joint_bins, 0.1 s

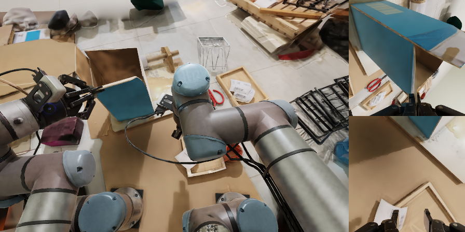R joints 103 -111 130 -110 -89 129, 286 -10 184, 2 3 -100, 90 -43 0, 41. L joints 99 -131 143 -155 -126 78, 335 246 365, 73 -49 -48, 65 28 70, 3. Camera 72 -1 760, 42 4 -91, 4 -100 -3

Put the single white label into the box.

126 122 138 124 127 142 122 128 128 128 128 128 128 1
